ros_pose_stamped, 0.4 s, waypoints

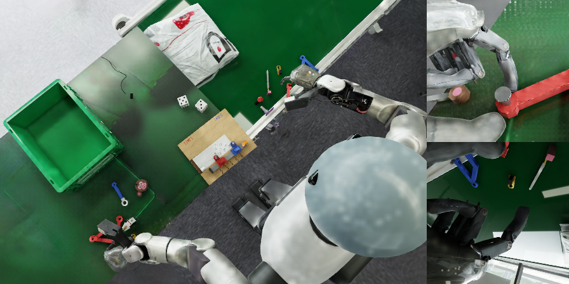R 349 -343 129, 18 17 -97, 98 -1 18, 54, tips 96 90 104, 39 160 136, 15 103 70, -4 109 76, -20 105 68. L 382 604 22, 31 3 -95, -3 -100 -4, 25, tips 93 -107 96, 40 -140 132, 15 -101 70, -3 -112 70, -17 -107 70. Camera 246 168 1236, 14 -12 -98, -68 -73 -1
right_pose: {position: {x: 0.3492, y: -0.3429, z: 0.1293}, orientation: {x: 0.701, y: 0.702, z: 0.125, w: 0.003}}
right_gripper: {position: 0.0541}
right_thumb: {thumb_x: 0.0956, thumb_y: 0.0900, thumb_z: 0.1043}
right_index: {index_x: 0.0395, index_y: 0.1601, index_z: 0.1363}
right_middle: {middle_x: 0.0149, middle_y: 0.1035, middle_z: 0.0699}
right_ring: {ring_x: -0.0036, ring_y: 0.1090, ring_z: 0.0763}
right_little: {little_x: -0.0196, little_y: 0.1047, little_z: 0.0683}
left_pose: {position: {x: 0.3817, y: 0.6039, z: 0.0224}, orientation: {x: -0.987, y: 0.020, z: -0.157, w: 0.016}}
left_gripper: {position: 0.0245}
left_thumb: {thumb_x: 0.0934, thumb_y: -0.1073, thumb_z: 0.0960}
left_index: {index_x: 0.0404, index_y: -0.1405, index_z: 0.1324}
left_middle: {middle_x: 0.0152, middle_y: -0.1015, middle_z: 0.0699}
left_ring: {ring_x: -0.0027, ring_y: -0.1119, ring_z: 0.0701}
left_little: {little_x: -0.0171, little_y: -0.1069, little_z: 0.0700}

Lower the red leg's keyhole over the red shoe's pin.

right_pose: {position: {x: 0.3491, y: -0.3428, z: 0.1292}, orientation: {x: 0.701, y: 0.702, z: 0.125, w: 0.003}}
right_gripper: {position: 0.0586}
right_thumb: {thumb_x: 0.0955, thumb_y: 0.0904, thumb_z: 0.1044}
right_index: {index_x: 0.0395, index_y: 0.1594, index_z: 0.1363}
left_pose: {position: {x: 0.3814, y: 0.6055, z: 0.0169}, orientation: {x: -0.987, y: 0.020, z: -0.157, w: 0.016}}
left_gripper: {position: 0.0236}
left_thumb: {thumb_x: 0.0932, thumb_y: -0.1075, thumb_z: 0.0959}
left_index: {index_x: 0.0403, index_y: -0.1399, index_z: 0.1323}
left_middle: {middle_x: 0.0152, middle_y: -0.1015, middle_z: 0.0700}
